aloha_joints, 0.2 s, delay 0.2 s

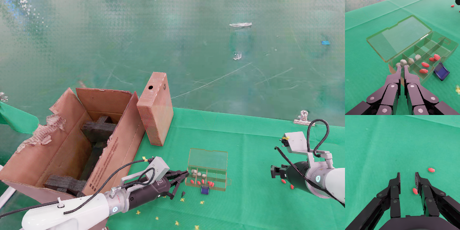R joints 80 -65 -80 63 -134 -44 123, 601 -158 50, 53 13 -84, 25 -97 0, 27. L joints -46 64 20 -34 64 45 21, 533 141 40, 64 -57 -52, -66 -75 0, 4. Camera 227 28 725, 62 24 -75, 22 -97 -12
[-0.807, 1.123, 0.344, -0.601, 1.115, 0.793, 0.368, 0.04, 1.404, -1.129, -1.389, 1.106, -2.335, -0.762, 2.147, 0.28]

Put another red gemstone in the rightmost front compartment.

[-0.805, 1.121, 0.354, -0.604, 1.125, 0.785, 0.358, 0.03, 1.407, -1.121, -1.370, 0.995, -2.255, -0.717, 2.062, 0.28]
